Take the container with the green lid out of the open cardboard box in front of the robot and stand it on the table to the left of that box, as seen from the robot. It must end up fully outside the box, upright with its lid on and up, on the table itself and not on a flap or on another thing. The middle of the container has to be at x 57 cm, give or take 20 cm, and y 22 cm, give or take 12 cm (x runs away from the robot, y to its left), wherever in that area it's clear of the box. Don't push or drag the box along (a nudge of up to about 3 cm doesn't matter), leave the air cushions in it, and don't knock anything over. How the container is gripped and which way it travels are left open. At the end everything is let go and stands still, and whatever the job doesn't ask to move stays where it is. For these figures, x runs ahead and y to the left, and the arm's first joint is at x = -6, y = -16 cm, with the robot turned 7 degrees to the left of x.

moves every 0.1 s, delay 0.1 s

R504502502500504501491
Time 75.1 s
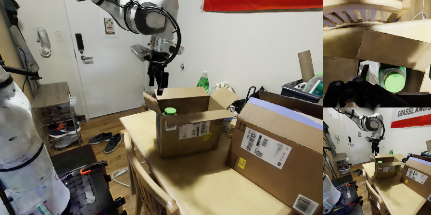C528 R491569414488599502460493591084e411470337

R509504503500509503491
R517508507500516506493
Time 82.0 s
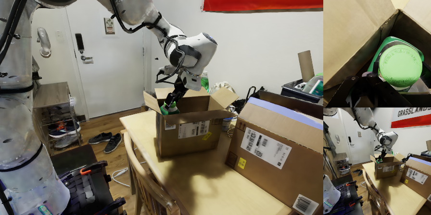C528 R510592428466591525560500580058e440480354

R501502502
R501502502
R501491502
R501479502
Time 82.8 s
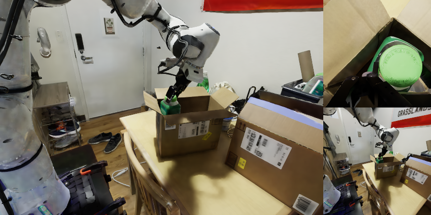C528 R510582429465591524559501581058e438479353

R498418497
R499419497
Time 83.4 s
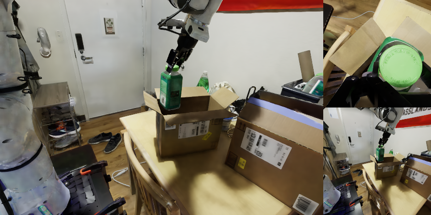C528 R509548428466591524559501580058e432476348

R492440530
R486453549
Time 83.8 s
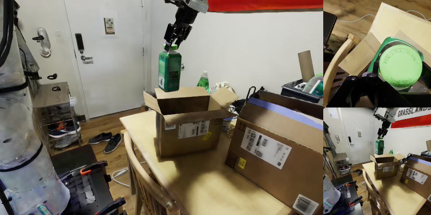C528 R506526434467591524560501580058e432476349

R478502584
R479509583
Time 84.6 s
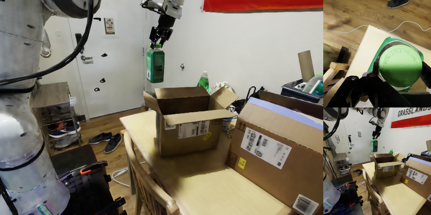C528 R489534475465591522559503581058e439486368

R492563550503501499490
R495569540503501499490
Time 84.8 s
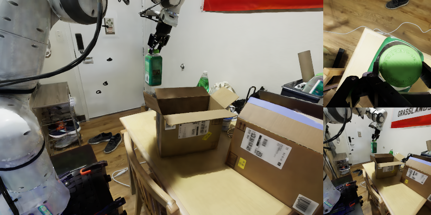C528 R487542483465591522559503581058e440489372

R498574526503501499490
R499577515503500499490
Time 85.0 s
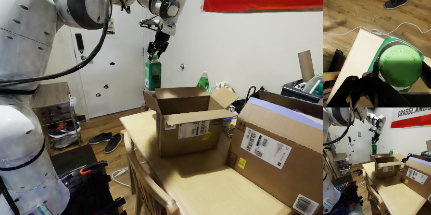C528 R486552488465591523560503580058e441492375

R499578508503499499490
R498579504503499499490
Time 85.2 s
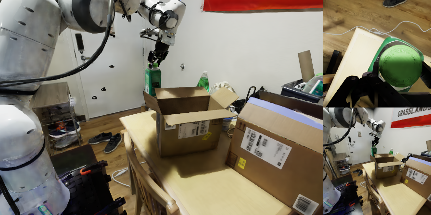C528 R486564490466591522560503580058e441493377

R497576503504499499490
R496573503504499500490
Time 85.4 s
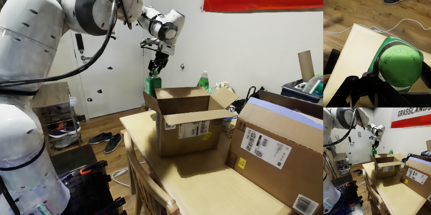C528 R487575490466591522560503580058e442495378

R495563504504499500490
R495554505505499500490
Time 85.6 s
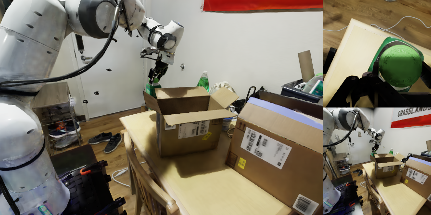C528 R487587490466592521560504580058e443497379

R495541506505499500490
R494531506505499501490
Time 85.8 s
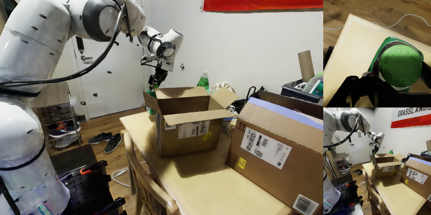C528 R487595489467592521560504580058e444499381

R494521506505500501490
R495516507505500501490
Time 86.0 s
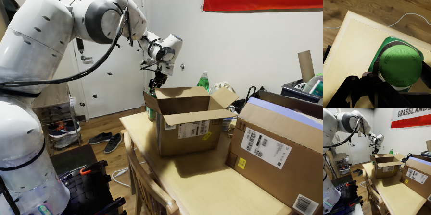C528 R487599489467592521560504580058e445500382

R495511507505500501490
R495510507505500501490
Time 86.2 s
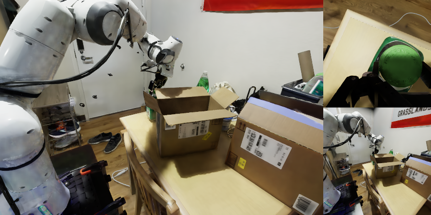C528 R487602489467592521560504580058e445501382

R495508507505500501490
R494508507505500501490
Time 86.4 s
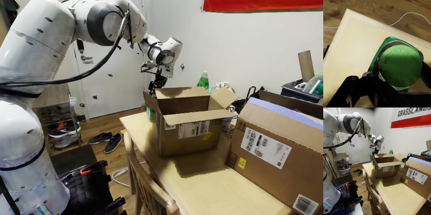C528 R487603489467592521560504580058e446501382

R494507507505500501490
R494505506505500501490
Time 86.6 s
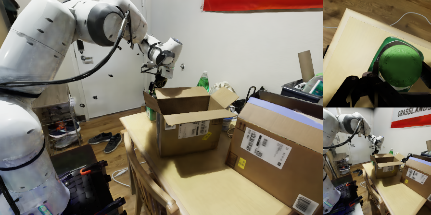C528 R487603489467592521560504580058e446501382

R494504506505500501490
R495503506505499501490
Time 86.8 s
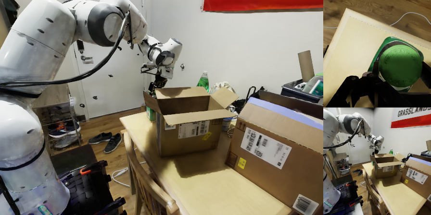C528 R487604489467592521560504580058e446502383

R495503506506499501490
R495503506505500501490
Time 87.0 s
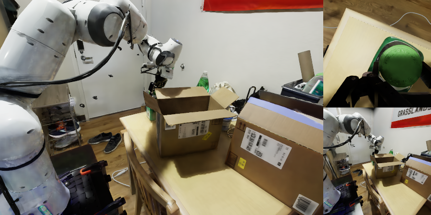C528 R487604489467592521560504580058e446502383

R495503504504500501490
R496502502
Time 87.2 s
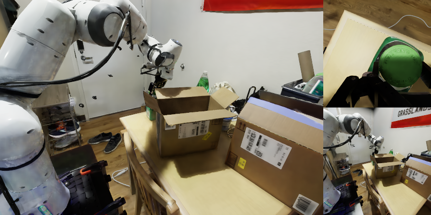C528 R486604491466591523560502580058e446502383

R498500500
hold
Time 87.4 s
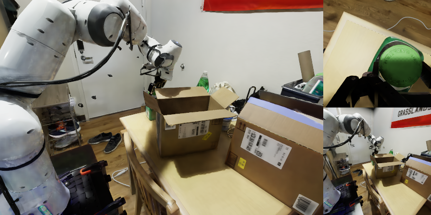C528 R486605491466591525560501580058e446502383

R499499498
R500499498
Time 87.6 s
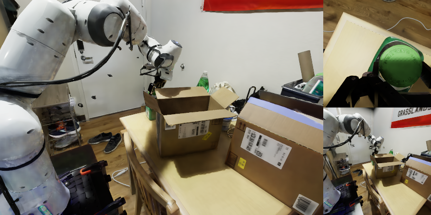C528 R486605491466591525559500580058e446502383

R500499498
R500499498
R500499498
R500499498
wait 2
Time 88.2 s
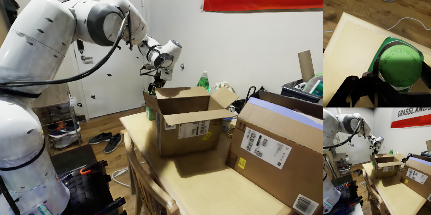C528 R486605491466591525559500580058e446501382

hold
R500499499500500500518
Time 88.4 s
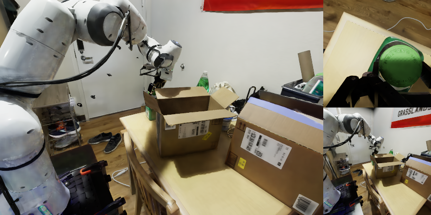C528 R486605491466591525560501580058e445501382

R500499500500500500518
R500499500500500500518
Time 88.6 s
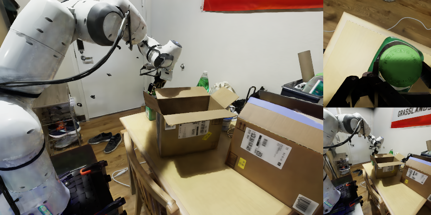C528 R486605491466591525560501580061e445501382

R500500500500500500512
R499503500
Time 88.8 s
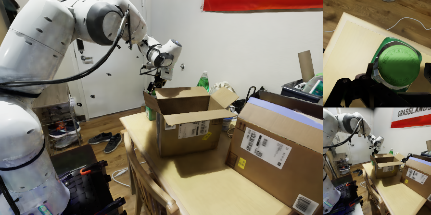C528 R486604491466591525560500580073e445501382

R499505499
R499505500
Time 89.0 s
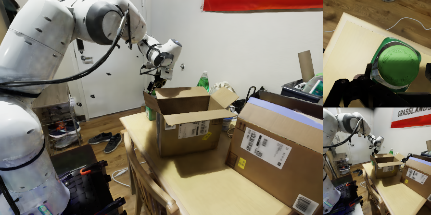C528 R486604491466591525560500580076e445501382

R500503500
R501502501
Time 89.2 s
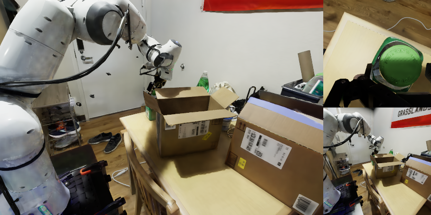C528 R486604491466591525560500580076e445501382

R501501502
R501501502
R501501502
R501492502500500500509
R501483502500500500509
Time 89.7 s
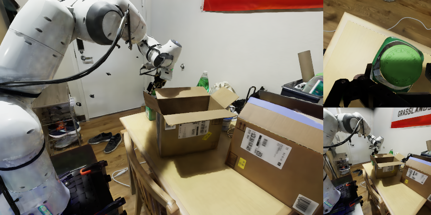C528 R485604490466591525560501580077e445501382

R501462502500500500507
R500443501
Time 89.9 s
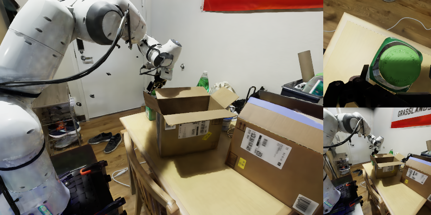C528 R486603491466591525559500580085e445500382

R499430499
R499424497
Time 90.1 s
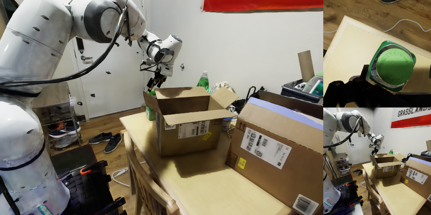C528 R486596492466590526559499581084e444498381

R500445495
R501469495
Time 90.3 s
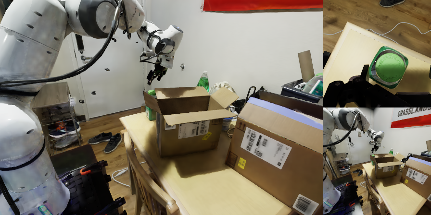C528 R485585492465590527559498581084e443496379

R502490495497501499500
R502501495496501499500
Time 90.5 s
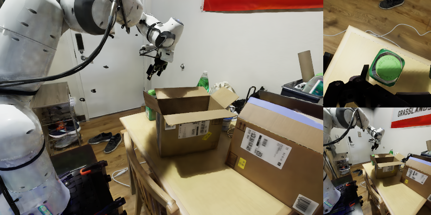C528 R485579492465590528559498581084e442494377

R502503496496501500500
R502503496496501500500
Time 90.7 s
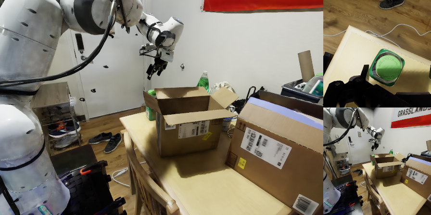C528 R485579492465590527559498581084e442494377

R503502497497501499500
R504501498
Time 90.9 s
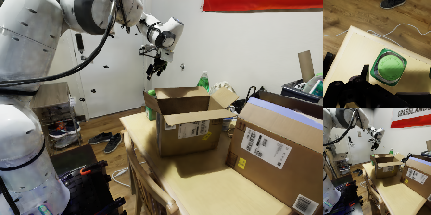C528 R485579491465590526559500580084e442494377

R503500500
R502499501
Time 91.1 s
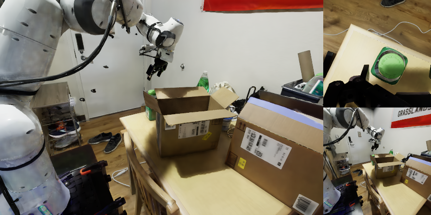C528 R485580491466590525560500580084e442494377

R501499502
hold
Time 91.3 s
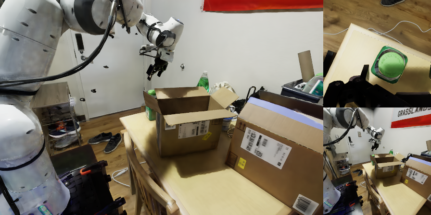C528 R486580491466591525560500580084e442494377

hold
hold
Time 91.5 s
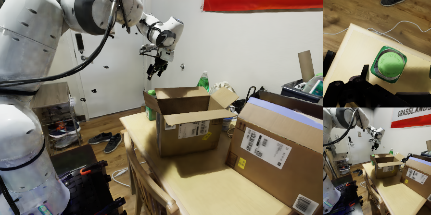C528 R486579491466591525560500580084e442494377

hold
hold
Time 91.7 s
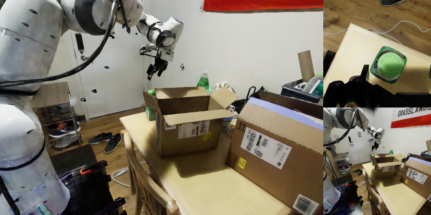C528 R486580491466591525560500580084e442494378

hold
hold
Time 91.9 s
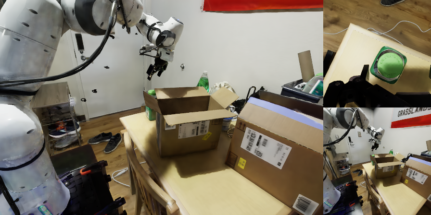C528 R486580491466591525560500580084e442494378

hold
hold
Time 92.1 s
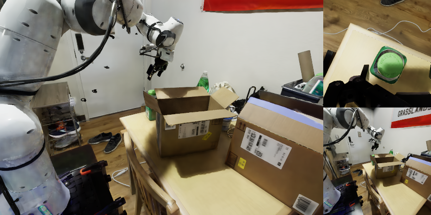C528 R486580491466591525560500580084e442494378

hold
hold
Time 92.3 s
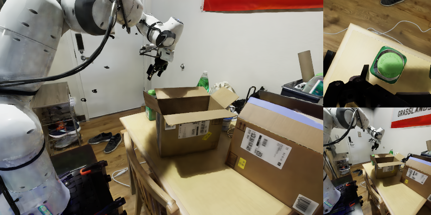C528 R486580491466591525560500580084e442494378

hold
hold
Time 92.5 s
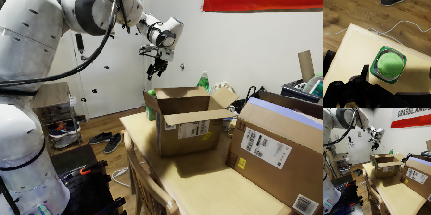C528 R486580491466591525560500580084e442494378

hold
hold
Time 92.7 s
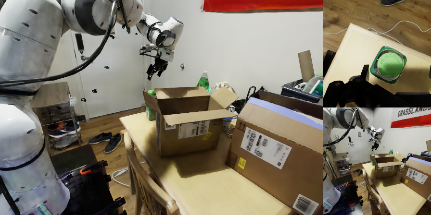C528 R486580491466591525560500580084e442494378

hold
hold
